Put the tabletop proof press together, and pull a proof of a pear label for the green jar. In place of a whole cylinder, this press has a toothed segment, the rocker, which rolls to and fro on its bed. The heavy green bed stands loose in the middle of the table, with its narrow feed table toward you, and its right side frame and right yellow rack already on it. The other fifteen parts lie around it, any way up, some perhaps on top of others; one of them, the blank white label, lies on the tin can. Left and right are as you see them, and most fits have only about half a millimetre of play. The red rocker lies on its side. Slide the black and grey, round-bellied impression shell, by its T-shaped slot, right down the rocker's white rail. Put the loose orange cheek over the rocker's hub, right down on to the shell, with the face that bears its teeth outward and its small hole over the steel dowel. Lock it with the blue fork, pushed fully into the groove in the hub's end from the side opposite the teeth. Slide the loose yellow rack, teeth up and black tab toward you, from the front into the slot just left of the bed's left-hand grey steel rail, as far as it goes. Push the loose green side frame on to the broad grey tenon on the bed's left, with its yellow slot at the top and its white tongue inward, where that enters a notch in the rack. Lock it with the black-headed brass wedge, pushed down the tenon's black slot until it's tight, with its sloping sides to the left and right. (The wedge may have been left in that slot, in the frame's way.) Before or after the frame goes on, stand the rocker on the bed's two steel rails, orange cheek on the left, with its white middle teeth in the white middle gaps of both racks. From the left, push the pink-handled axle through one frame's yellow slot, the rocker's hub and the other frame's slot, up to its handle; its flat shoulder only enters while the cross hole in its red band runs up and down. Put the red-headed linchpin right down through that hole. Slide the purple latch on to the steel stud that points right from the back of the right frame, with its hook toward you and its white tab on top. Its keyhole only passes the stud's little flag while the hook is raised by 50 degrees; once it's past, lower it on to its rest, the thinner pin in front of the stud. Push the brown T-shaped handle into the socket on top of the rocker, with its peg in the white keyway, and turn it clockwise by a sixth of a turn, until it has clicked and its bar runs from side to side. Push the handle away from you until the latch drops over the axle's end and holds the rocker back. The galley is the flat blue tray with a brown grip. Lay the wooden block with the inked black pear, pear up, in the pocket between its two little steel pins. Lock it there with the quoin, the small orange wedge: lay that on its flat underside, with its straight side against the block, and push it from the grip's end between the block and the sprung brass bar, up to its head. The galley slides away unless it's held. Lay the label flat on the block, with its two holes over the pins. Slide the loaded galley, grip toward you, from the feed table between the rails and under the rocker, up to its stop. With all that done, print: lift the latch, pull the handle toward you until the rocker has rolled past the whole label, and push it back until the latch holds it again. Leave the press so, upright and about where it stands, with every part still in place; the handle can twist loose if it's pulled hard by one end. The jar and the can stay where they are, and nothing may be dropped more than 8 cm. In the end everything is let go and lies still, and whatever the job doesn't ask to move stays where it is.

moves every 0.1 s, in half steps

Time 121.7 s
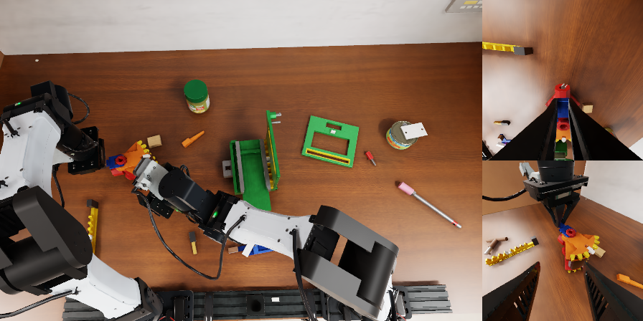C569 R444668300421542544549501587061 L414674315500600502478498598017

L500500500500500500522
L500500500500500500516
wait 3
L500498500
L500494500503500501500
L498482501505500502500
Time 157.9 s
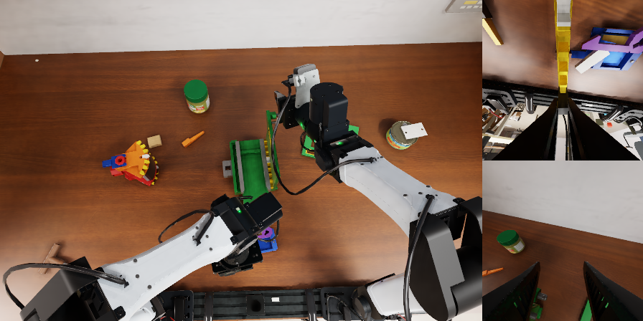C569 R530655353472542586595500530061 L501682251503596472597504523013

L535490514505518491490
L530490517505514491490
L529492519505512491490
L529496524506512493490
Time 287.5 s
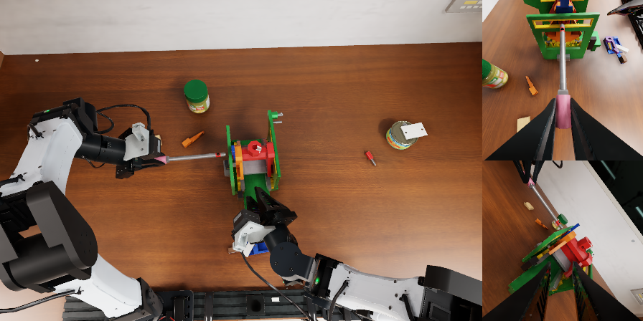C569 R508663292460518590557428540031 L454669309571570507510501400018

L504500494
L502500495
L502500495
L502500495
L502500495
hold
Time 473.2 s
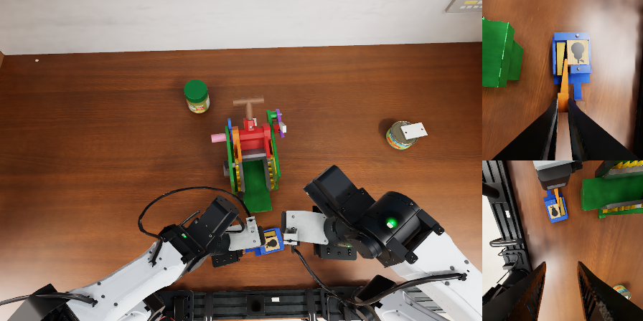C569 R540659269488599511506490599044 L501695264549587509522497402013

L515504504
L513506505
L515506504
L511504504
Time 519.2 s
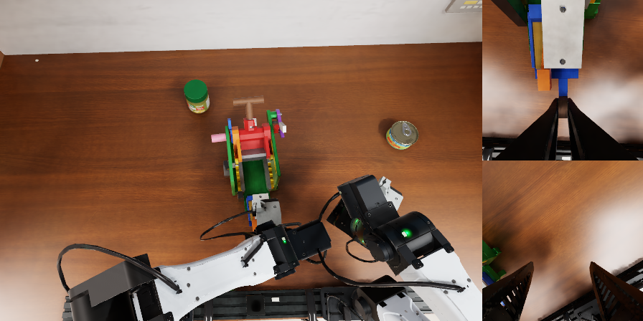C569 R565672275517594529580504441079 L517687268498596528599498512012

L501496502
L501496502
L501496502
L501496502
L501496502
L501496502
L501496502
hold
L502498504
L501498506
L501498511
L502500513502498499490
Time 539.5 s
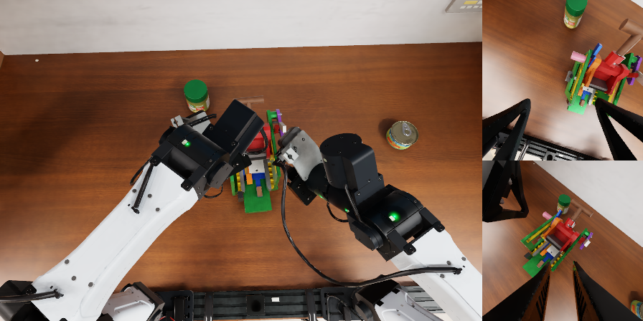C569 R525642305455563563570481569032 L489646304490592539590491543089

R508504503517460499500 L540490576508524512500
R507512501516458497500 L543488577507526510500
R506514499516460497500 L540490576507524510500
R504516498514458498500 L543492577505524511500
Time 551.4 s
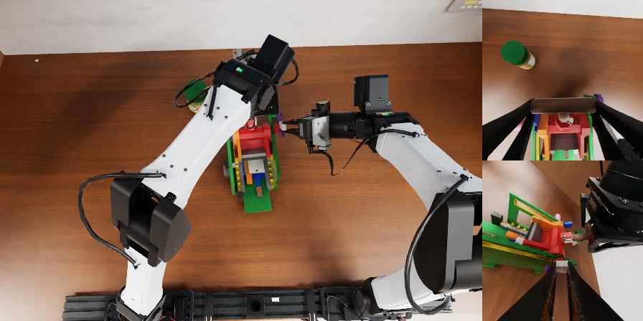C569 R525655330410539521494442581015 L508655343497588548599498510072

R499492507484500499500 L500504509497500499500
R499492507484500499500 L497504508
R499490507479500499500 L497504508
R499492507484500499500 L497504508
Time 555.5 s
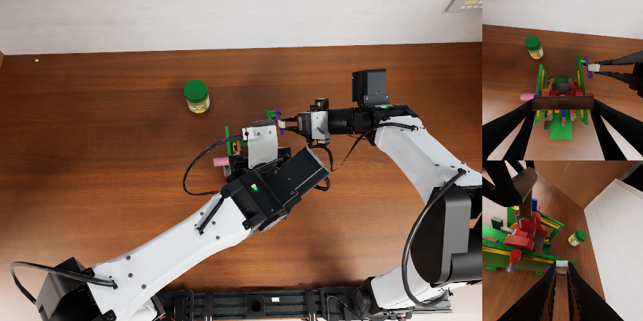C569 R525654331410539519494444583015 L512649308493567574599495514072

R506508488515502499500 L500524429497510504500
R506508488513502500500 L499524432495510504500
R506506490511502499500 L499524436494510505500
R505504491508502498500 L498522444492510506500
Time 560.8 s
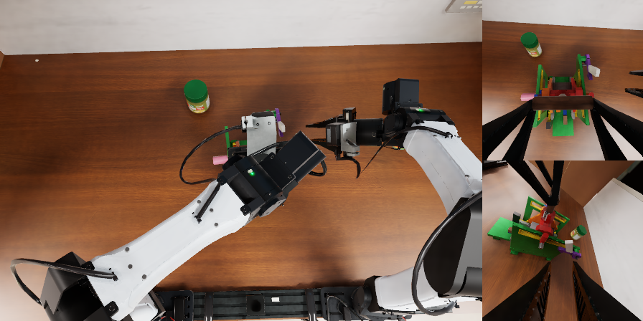C569 R539652324411540522495443582030 L511648312495573568599497511072

R528464507519494502500 L494496576486502498500
R512474507514494502500 L494500576485504496500
R507480510511496504500 L495502578485504496500
R502484510506498504500 L495506578485504496500
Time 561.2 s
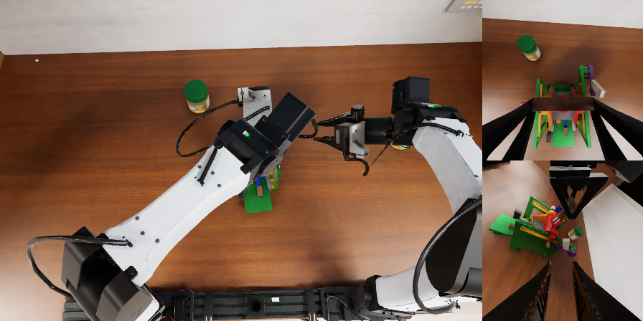C569 R542650324411539523493438578030 L510649324495578562599498511072

R502486510 L495508578485504496500
R502486508 L495514578485504496500
R502486508 L496514575485502496500
R502490508 L498512556489502496500
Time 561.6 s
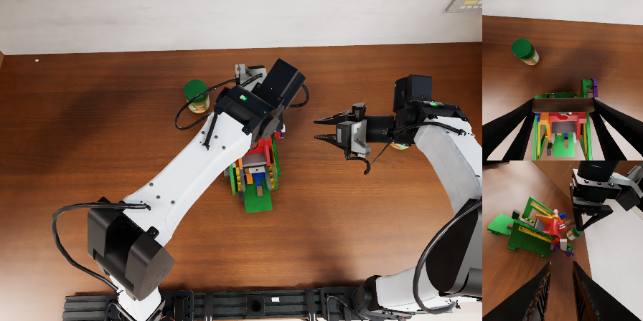C569 R542648324410538523493437577030 L508651334495583556599498511072

R500496504 L498512547491502495500
R499502503 L500512542491502495500
R501506502 L500512542493502494500
R501506502 L499510540493502494500
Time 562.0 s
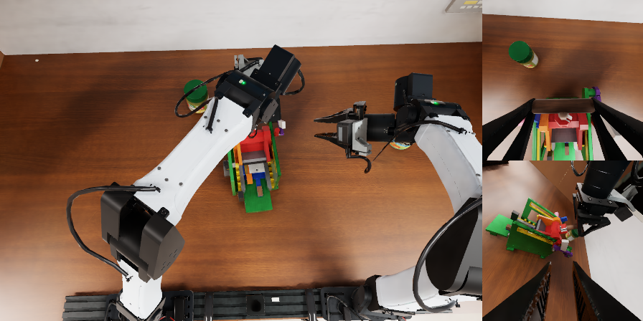C569 R542647325410537523494437577030 L508652339495585552599499511072

R501504502 L500510533493502494500
L502508532495502494500
L501508530495502494500
L500508529495502494500
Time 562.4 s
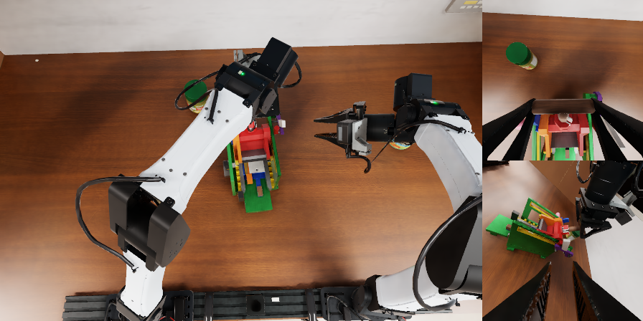C569 R542648325410537523494437578030 L507654342495587550599499511072

L501508526495500494500
L500508524496500495500
L501506522497500495500
L501504517499500494500
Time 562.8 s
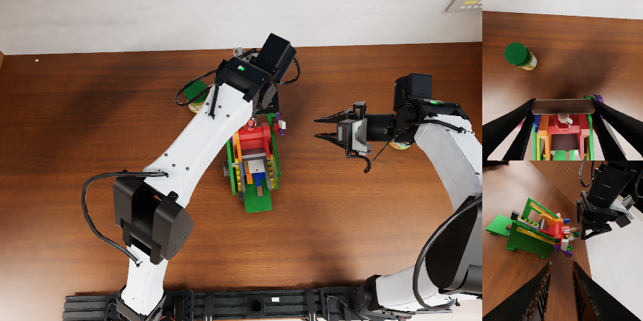C569 R542648325410537523494437578030 L507654344495587548599500511072

L501504515497502495500
L502504514
L502504514
L501502511
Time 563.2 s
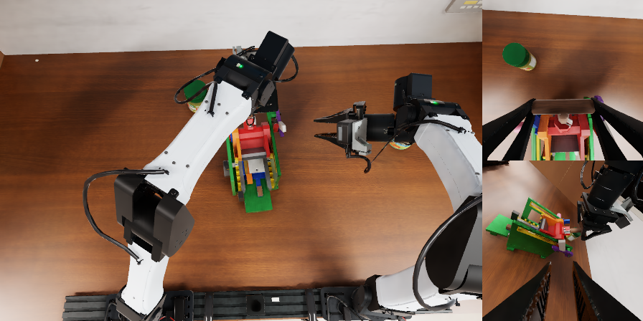C569 R542648325410537523494437578030 L507655345496588547599499510072

L501502506
L503500505
L502500504
hold
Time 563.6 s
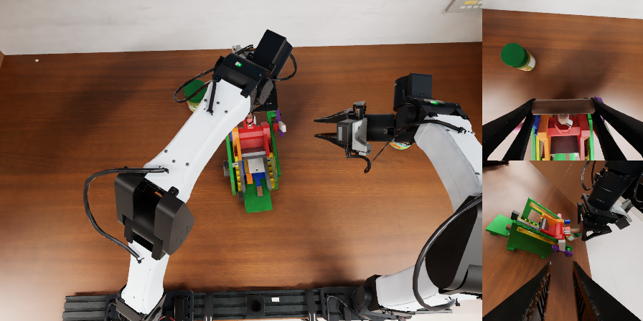C569 R542648325410537523494437578030 L507655345497588547599498510072

hold
hold
L503498501502498499524
L503498501502498499524
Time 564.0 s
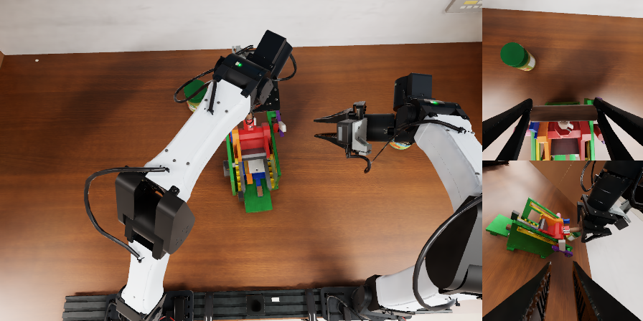C569 R542648325410537523494437578030 L507656346497589546599498510089

L502494499502498499512
L502486499
L502486499
L502486499
L502480499
L501476497
L501462493505500497500
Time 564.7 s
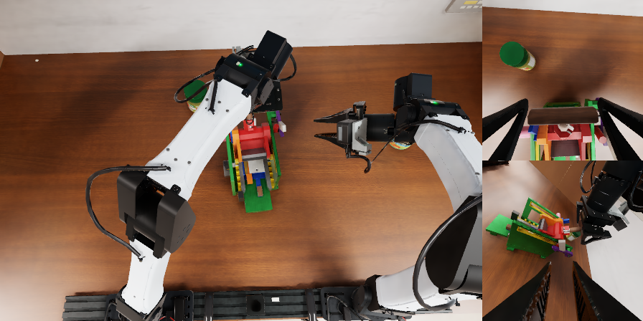C569 R542648325410537523494437578031 L507656346496589546599499511095

L503452488506500495500
L503438479508500494500
L505420473510500493500
L506414475512500492500
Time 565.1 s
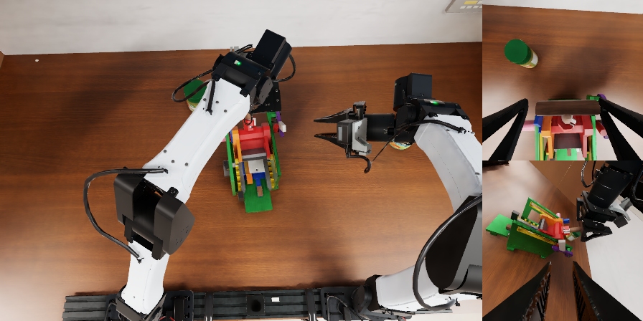C569 R542648325410537523494437578031 L506654344495589545599499511095

L508416479514500491500
L508436483513500494500
L507452486509500496500
L504462489507500497500
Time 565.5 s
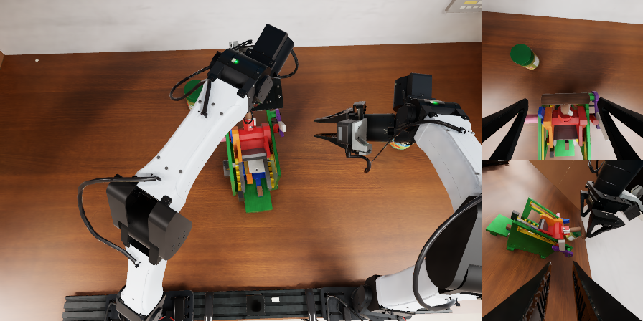C569 R542648325410537523494437578031 L506649343497588548599498512095

L505464491507500497500
L506464490506502495500
L505464491506502495500
L505466491506502495500
L504474494
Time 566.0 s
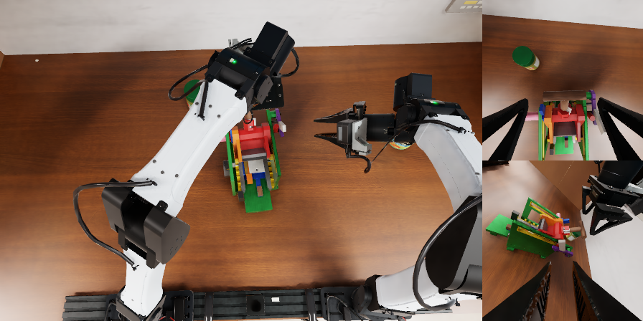C569 R542648325410537523494437578031 L506645342498587550599496511095

L503488496
hold
L502506499
L502506499
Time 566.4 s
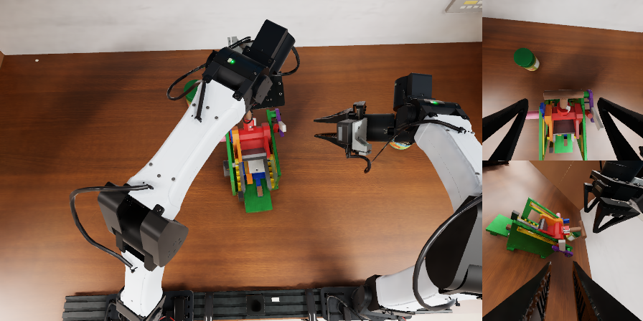C569 R542648325410537523494437578031 L507643341499586551599495511095

L502506499
L500506500
L500506500
L502506499
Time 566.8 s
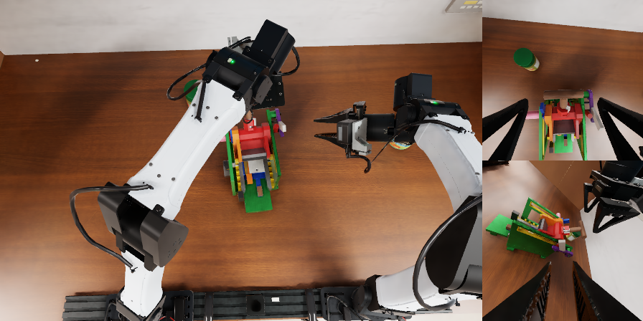C569 R542648325410537523494437578031 L507643341499586551599495511095

L502506499
L500506500
L502506499
L502506499
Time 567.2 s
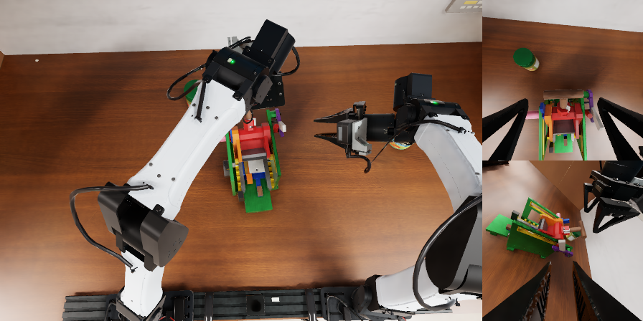C569 R542648325410537523494437578031 L507643341499586551599495511095

L500506500
L500506500
L500506500
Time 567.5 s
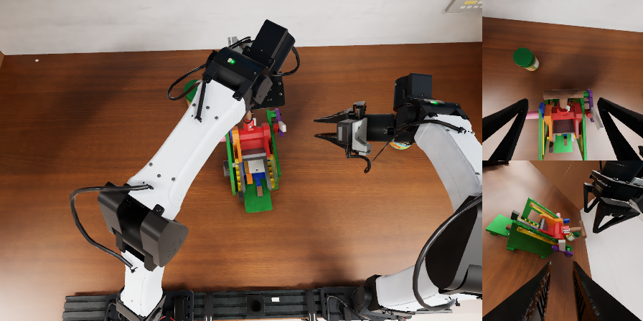C569 R542648325410537523494437578031 L507643341499586551599495511095

L500506500
L500504500
L500506500
L500504500
L500504500
L500504500
done
